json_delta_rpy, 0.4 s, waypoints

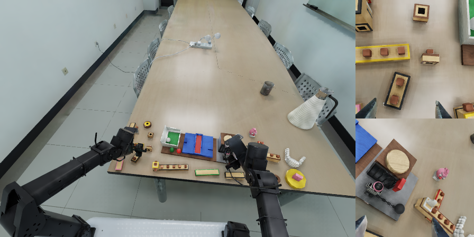R 299 -353 221, 78 -15 -60, 25 -81 53, 60. L 355 145 130, 59 -12 -80, -15 -99 4, 54. Camera -64 -69 820, 67 0 -74, 2 -100 2

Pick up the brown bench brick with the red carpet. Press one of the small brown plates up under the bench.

{"right": {"position": {"x": 30.5, "y": -28.3, "z": 7.9}, "rotation": {"roll": -8.0, "pitch": 14.1, "yaw": 4.2}, "grip": 0.67}, "left": {"position": {"x": 23.0, "y": -43.0, "z": -47.5}, "rotation": {"roll": 3.8, "pitch": 6.3, "yaw": -1.1}}}
